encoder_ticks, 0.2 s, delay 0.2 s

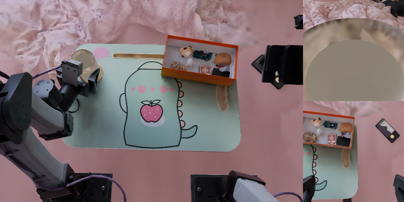R joints -14 74 91 -78 -5 -11, 275 -281 510, 49 -2 -87, -4 -100 1, 90. L joints 13 118 20 80 31 11, 384 229 250, 91 -32 -28, -34 -94 -1, 79. Camera 70 -5 920, 28 1 -96, 1 -100 -1
1890,2892,3085,1155,1986,1928,90,2195,3395,2271,2957,2402,2169,79

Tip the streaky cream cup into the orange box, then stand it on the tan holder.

1890,2892,3085,1155,1986,1928,90,2195,3400,2271,2951,2416,2164,37
